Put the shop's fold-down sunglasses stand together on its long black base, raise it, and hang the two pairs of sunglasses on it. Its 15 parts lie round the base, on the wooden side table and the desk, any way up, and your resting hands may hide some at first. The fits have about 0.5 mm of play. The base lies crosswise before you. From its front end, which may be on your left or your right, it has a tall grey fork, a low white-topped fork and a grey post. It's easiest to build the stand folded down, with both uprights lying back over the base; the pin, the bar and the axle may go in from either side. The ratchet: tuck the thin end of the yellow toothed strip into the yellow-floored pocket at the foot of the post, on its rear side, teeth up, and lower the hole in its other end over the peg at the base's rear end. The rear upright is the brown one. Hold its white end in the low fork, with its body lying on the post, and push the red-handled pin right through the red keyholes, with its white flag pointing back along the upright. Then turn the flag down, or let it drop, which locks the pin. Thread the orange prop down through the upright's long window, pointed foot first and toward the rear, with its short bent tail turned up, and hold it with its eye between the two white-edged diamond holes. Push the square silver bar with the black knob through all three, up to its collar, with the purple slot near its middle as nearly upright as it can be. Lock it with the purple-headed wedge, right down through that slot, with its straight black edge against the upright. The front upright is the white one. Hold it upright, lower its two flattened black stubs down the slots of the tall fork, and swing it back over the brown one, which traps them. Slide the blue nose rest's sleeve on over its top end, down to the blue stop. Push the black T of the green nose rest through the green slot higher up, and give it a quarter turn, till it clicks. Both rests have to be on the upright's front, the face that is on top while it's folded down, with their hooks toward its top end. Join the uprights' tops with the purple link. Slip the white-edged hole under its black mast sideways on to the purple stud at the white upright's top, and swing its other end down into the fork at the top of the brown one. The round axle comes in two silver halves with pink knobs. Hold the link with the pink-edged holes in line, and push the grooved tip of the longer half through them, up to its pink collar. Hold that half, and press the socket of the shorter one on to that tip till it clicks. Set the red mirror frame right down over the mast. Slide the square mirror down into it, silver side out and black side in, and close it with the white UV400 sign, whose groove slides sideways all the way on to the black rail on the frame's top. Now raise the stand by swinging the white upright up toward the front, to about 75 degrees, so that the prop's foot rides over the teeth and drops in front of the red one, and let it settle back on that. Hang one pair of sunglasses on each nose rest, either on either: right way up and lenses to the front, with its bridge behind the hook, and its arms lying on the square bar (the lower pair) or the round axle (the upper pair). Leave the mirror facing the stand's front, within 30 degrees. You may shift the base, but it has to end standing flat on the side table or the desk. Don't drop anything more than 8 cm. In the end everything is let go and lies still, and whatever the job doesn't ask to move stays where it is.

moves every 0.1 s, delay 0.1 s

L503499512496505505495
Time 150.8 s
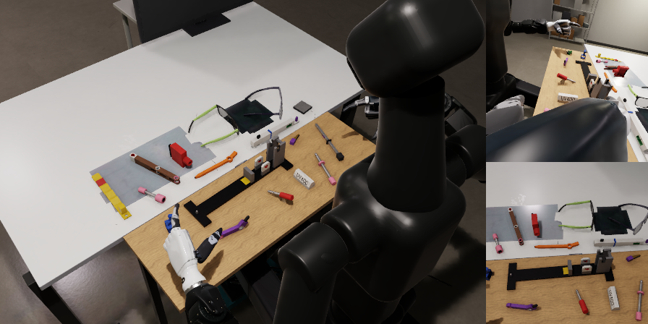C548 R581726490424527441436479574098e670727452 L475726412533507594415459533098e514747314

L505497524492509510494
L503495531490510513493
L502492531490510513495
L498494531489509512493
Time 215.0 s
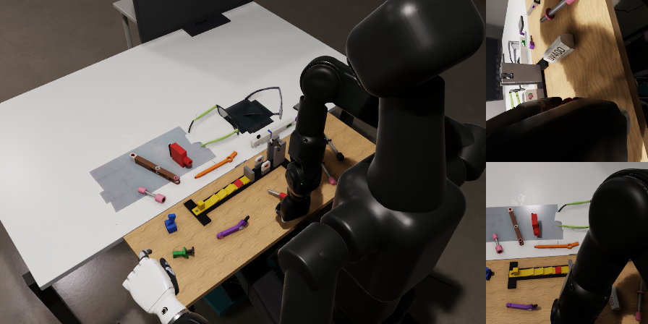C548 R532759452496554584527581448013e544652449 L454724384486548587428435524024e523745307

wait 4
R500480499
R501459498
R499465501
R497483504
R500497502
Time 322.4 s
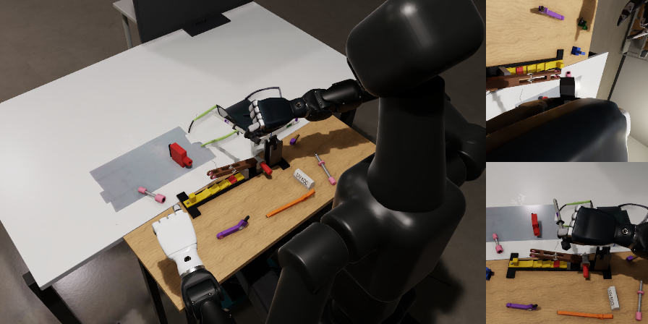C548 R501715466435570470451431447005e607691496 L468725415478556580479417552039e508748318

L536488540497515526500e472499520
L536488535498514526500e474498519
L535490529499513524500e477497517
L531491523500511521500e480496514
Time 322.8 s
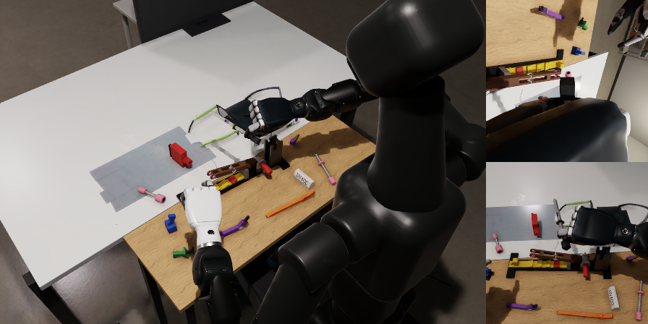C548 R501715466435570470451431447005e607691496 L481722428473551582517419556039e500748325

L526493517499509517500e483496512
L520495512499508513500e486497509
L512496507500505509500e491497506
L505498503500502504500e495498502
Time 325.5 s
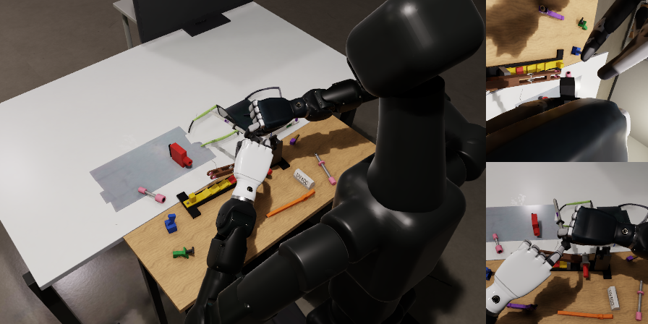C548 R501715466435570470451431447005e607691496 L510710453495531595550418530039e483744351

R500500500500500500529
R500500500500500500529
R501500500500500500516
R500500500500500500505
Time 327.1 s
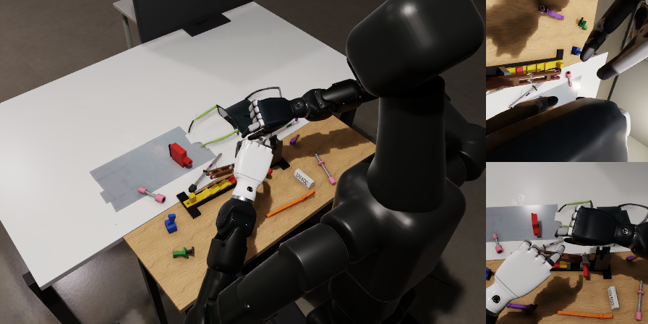C548 R501715466435570470451431447023e608690497 L510710453495531595550418530039e483744351

R515460507
R515462511496504502500
R512474513490508504500
R513492513486509502500
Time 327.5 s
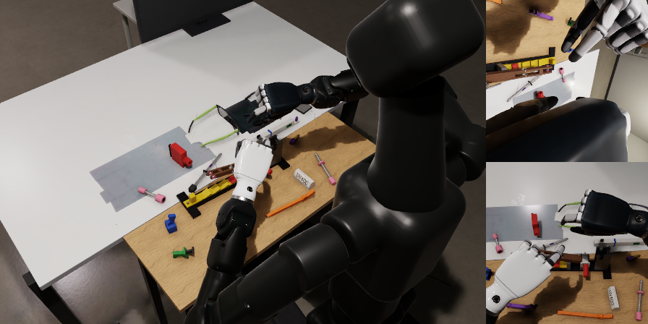C548 R506702469431564466450424458023e614687497 L510710453495531595550418530039e483744351

R514499515485509501500
R517500520485510502500
R520501522485511502500
R525504525485511501500
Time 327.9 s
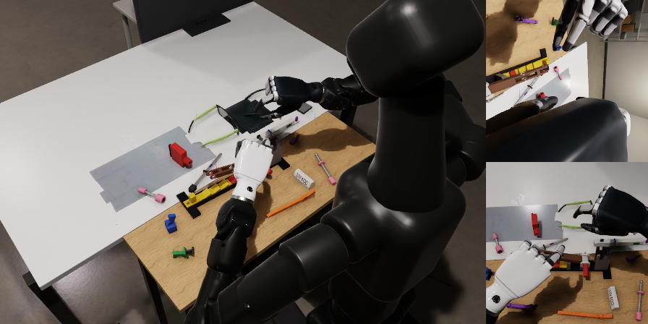C548 R511701475426556463448417479023e621690497 L510710453495531595550418530039e483744351

R528506526485511500500
R531508528487512500500
R532509527489511500500
R526508521492509499500
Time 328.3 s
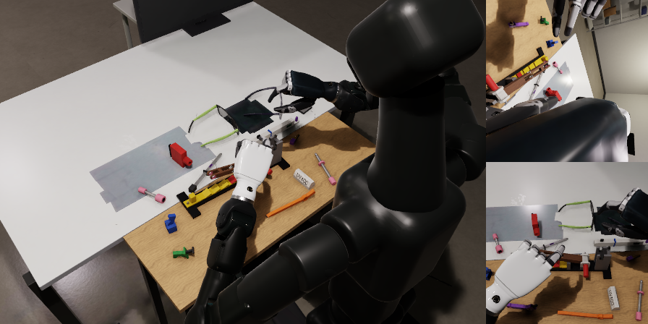C548 R521702485420547464449414502023e632692495 L510710453495531595550418530039e483744351

R527509519492508498500
R530508519491509499500
R532509520492509499500
R533511519493509498500
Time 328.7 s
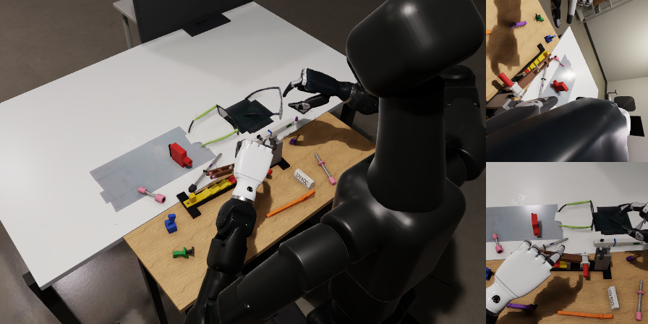C548 R531704492416544468449416518023e643692492 L510710453495531595550418530039e483744351

R535512518493509498500
R534511516494508498500
R535512515494508498500
R536511513494508498500
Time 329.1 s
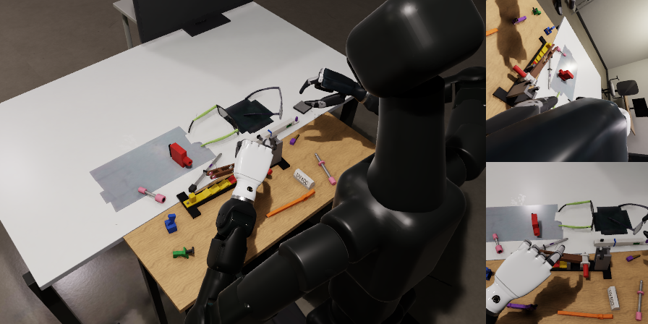C548 R545708499413542474451419533023e655689487 L510710453495531595550418530039e483744351

R535511512494508497500
R536512510494508497500
R537511509495508497500
R537512508495508496500
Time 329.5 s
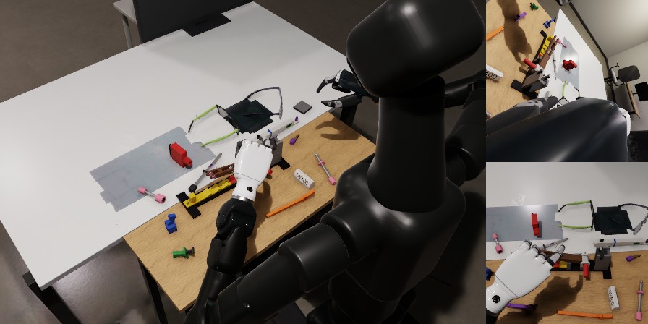C548 R556712503412542480453423543023e663686482 L510710453495531595550418530040e483744351

R538512507495508496500
R537511505495507496500
R535511504495507496500
R524508502497504497500
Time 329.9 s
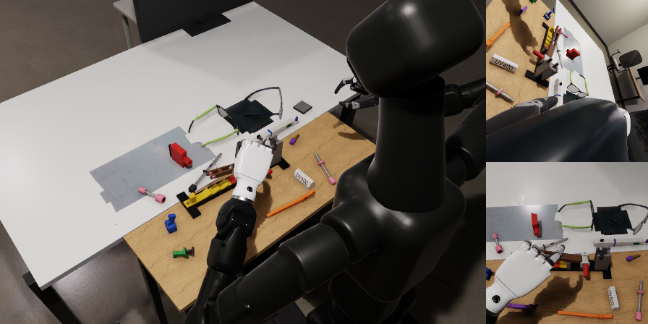C548 R571715506412545487455428553023e670680477 L510710453495531595550418530040e483744351

R520506500498503497500
R518505500498503498500
R518505500498504498500
R515505499498503498500
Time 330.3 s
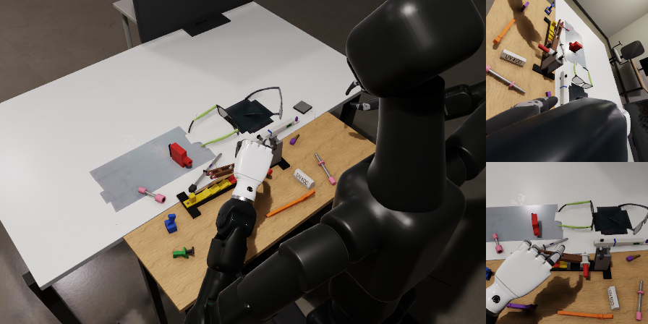C548 R577717506412546489456430556023e673676474 L510710453495531595550418530040e483744351

R512504499498502498500
R511503500
R509502499499501499500
R509503499499502498500
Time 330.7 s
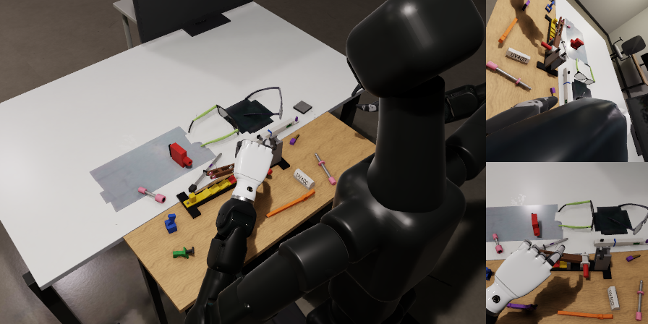C548 R581717506412547490456431558023e675674473 L510710453495531595550418530040e483744351

R509503500
R508502500
R505502500
R502501500
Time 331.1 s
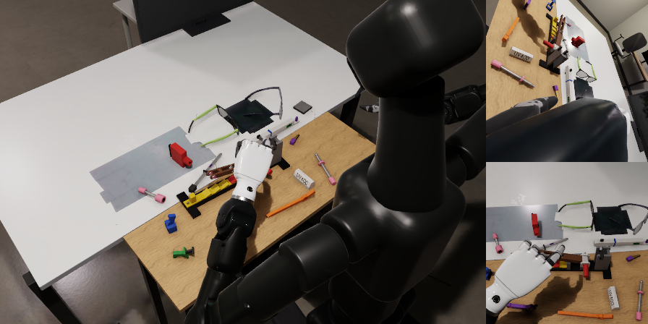C548 R583718506413548491456432559023e675673472 L510710453495531595550418530040e483744351

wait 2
R488507497497498497500 L491502497499498495500
R475514494494495496500 L481503495498496491500
R465514492493492496500 L474505493497494490500
R474507494496494499500 L482505495497495495500
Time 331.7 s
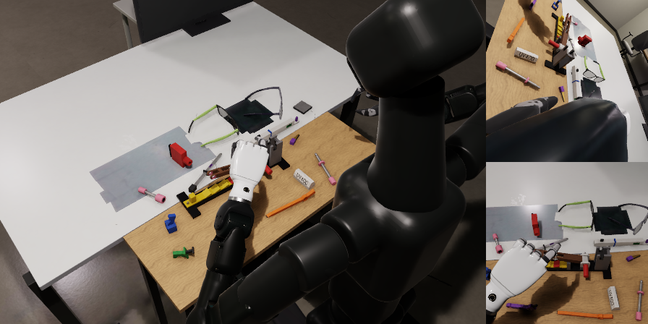C548 R576723503417552482449440561023e673676474 L505710452495533594540414532040e484745349

R475505495497494499500 L483506493497495495500
R471510493495493495500 L481505491498495492500
R464512490494492495500 L476507490497494490500
R474504493497494498500 L484506493497496494500
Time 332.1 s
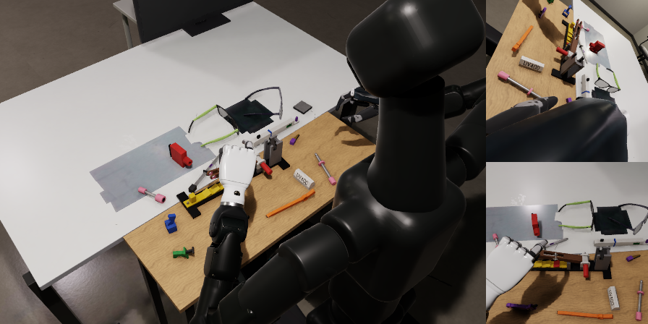C548 R565728500422555470440447560023e667682480 L498712450492537593528412538040e485745345

R474504492496493497500 L483505491498496494500
R471508490495492494500 L480506488498495491500
R465508488495491494500 L477507486497494491500
R462505486496490493500 L476508484497494490500
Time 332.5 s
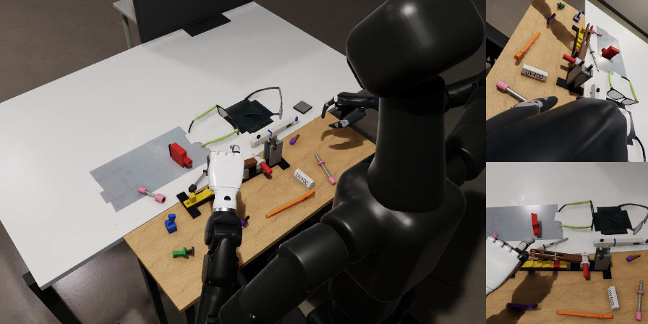C548 R557732496430559460431456557023e659686485 L492714447492540591516410541040e486745340

R461504486496489492500 L474508482497493489500
R466501488497490494500 L477508483498494491500
R465500488497491493500 L477509480498494491500e513503480
R464502487496490489500 L474510477498493488500e516503478
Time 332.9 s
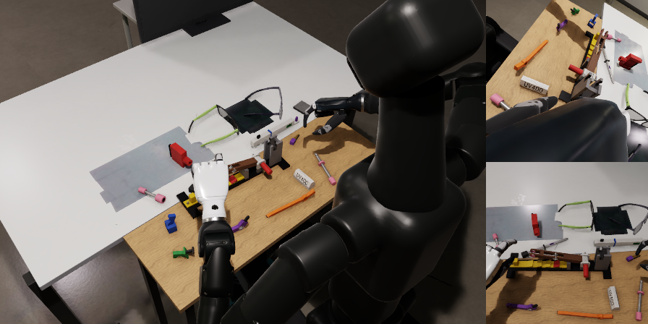C548 R546735491443564448419469550024e647688491 L483716441491543590500410543040e488744334

R470498489498491493500e463491515 L479509481498494490500
R469494491499492493500e461486514 L481510480498494490500
R468496493499492489500 L478511475498493488500
R470493493499493491500 L480510478498493491500e515501483
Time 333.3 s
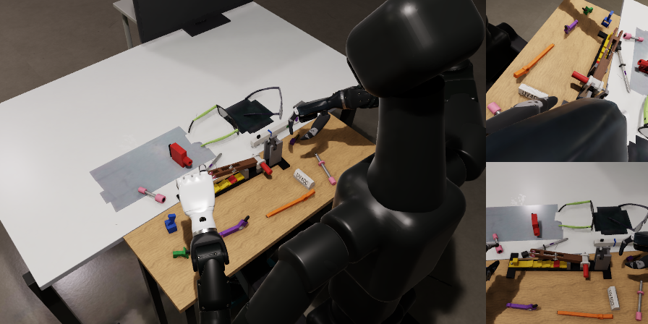C548 R534736487461569439410485541024e631684496 L474719432491547588479413544040e493745326

R469490494500494491500 L481510476498494492500e516501482
R470492498499495488500 L480509472499493489500
R471492498500495490500e454475504 L482509474499493490500
R468488502500498490500e451470501 L483510472499494490500
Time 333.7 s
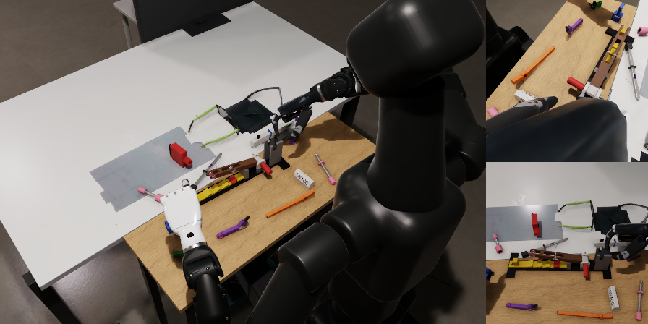C548 R526736486476572435407502537024e615678498 L467722423491548587464417542040e498744319

R466485508501500488500 L482509469499493490500
R464483509502500489500 L481509468499493491500e518497481
R464486512502503492500 L485507467499493491500e520497481
R466490517502506493500 L486506467500493491500
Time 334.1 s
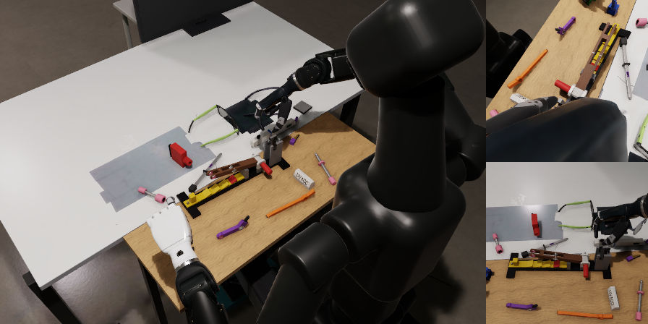C548 R514731492483576437410514541024e598671496 L461724411490549586450422538040e503742311

R467493521501508492500e453481486 L487507466500493491500
R478495511501505495500e467482489 L492505477500496494500
R478498512505504498500 L493503476500496495500
R476504518505506499500 L492501471501495493500e517494484
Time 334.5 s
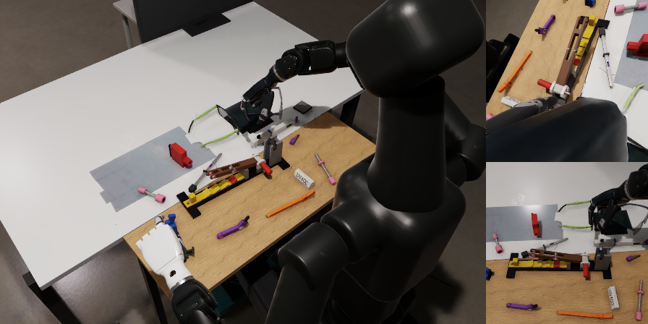C548 R505731500482578441415518550024e585668492 L458725402490549587440428534040e509740305

R473511523505508498500 L490502464500493493500e520492482
R482509510502505498500 L494502477500496496500
R482517501503502499500e476506488 L496502476500496495500
R479525502505502500500e473512486 L496500470501495493500
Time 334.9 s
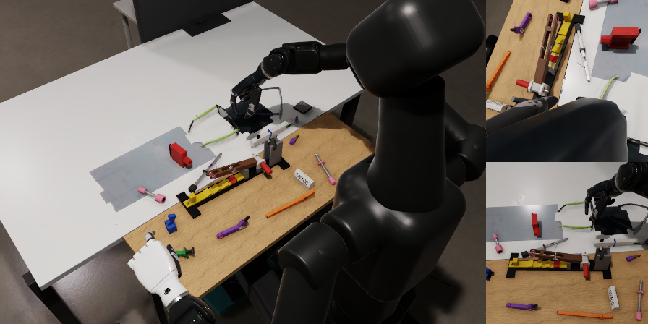C548 R499734505478581445420517557024e577671488 L455724393488548587433431529040e514737300

R475529504507501500500 L494499463501493493500
R482519497503500500500 L497501476500496496500
R484521488502498500500 L500502490
R482524485504496501500 L501501498
